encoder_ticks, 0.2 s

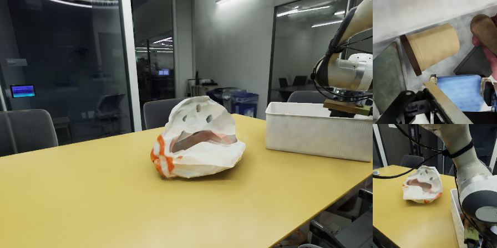R joints -27 28 -12 -123 25 147 9, 445 -333 29, 9 13 -99, 93 35 13, 53. Camera 2 537 343, 86 -43 -26, -45 -89 -3
1737,2362,1917,646,2338,3721,2155,53

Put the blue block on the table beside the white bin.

1739,2357,1914,646,2335,3717,2157,12
